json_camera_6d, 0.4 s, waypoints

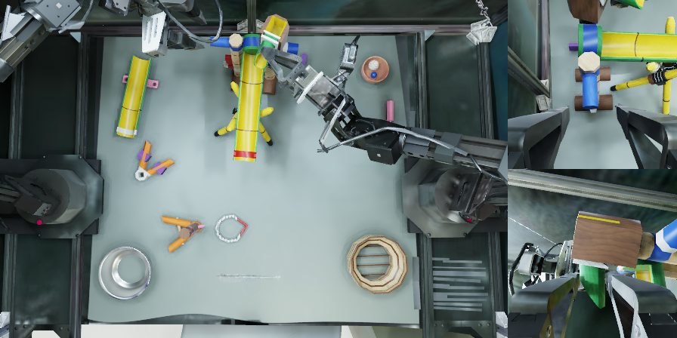R 23 -216 630, -73 -69 1, 7 -7 100, 25. L -105 -265 657, 66 11 75, -12 99 -4, 42. Camera 854, 0 -7 -100
{"right": {"position": [0.023, -0.216, 0.630], "rotation": [0.682, -0.724, -0.098, 0.072, -0.066, 0.995], "gripper": 0.025}, "left": {"position": [-0.105, -0.265, 0.657], "rotation": [0.745, 0.069, -0.664, -0.124, 0.992, -0.037], "gripper": 0.042}}

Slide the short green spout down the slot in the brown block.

{"right": {"position": [0.025, -0.215, 0.626], "rotation": [0.683, -0.723, -0.105, 0.071, -0.077, 0.995], "gripper": 0.000}, "left": {"position": [-0.105, -0.265, 0.657], "rotation": [0.745, 0.069, -0.664, -0.125, 0.992, -0.036], "gripper": 0.042}}
